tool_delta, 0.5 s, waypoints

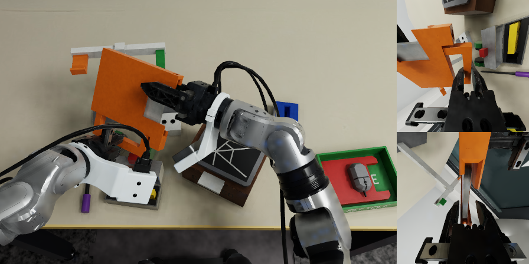R -70 444 312, -87 10 48, -40 -70 -59, 35. L -138 527 253, 29 72 63, -28 69 -67, 15. Camera 677, 0 89 46, 100 0 0

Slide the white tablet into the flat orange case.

R479495498500511504465 L498499500501499499485
